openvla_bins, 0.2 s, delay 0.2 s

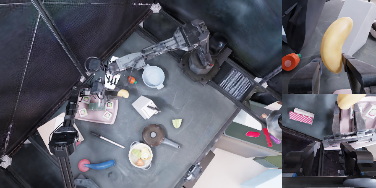R -152 -72 1201, -35 20 92, -20 94 -28, 46. L -108 -1 1268, 98 6 20, 1 95 -31, 29. Camera 1301, -1 -28 -96

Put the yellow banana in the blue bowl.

128 128 128 128 128 128 202 128 128 128 129 128 127 47
